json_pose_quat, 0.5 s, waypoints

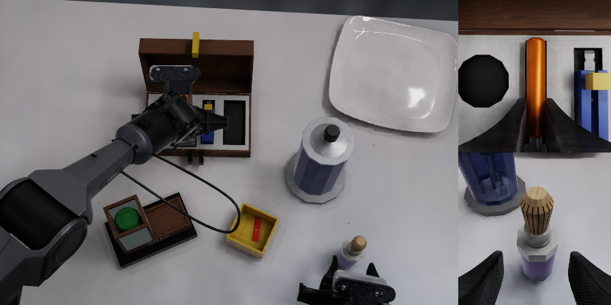R 203 -215 79, 85 -8 -53, -12 -99 -3, 52. L 454 83 41, 40 3 -91, 6 -100 -1, 14. Camera 8 -37 985, 38 3 -92, 8 -100 0
{"right": {"position": [0.203, -0.215, 0.079], "rotation": [0.014, 0.872, -0.058, 0.486], "gripper": 0.052}, "left": {"position": [0.454, 0.083, 0.041], "rotation": [0.011, -0.978, -0.029, -0.207], "gripper": 0.014}}

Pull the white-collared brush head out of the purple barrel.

{"right": {"position": [0.206, -0.219, 0.084], "rotation": [0.021, 0.865, -0.055, 0.498]}, "left": {"gripper": 0.000}}
